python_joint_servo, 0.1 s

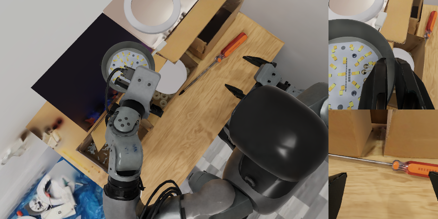R joints 47 -15 12 -45 5 0 6, 161 -142 65, 93 16 -34, 16 -99 -2, 82. L joints -73 67 -24 -22 -68 64 -33, 288 40 207, 29 -77 -58, -95 -31 -7, 7. Camera 133 164 1010, 11 -11 -99, -73 -69 0
right.servo_j([0.812, -0.258, 0.205, -0.786, 0.094, -0.002, 0.105])
right.gripper.move(0.082)
left.servo_j([-1.276, 1.161, -0.427, -0.379, -1.183, 1.119, -0.577])
left.gripper.move(0.007)

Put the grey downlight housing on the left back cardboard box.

left.servo_j([-1.360, 1.062, -0.459, -0.141, -1.120, 1.199, -0.406])
left.gripper.move(0.000)
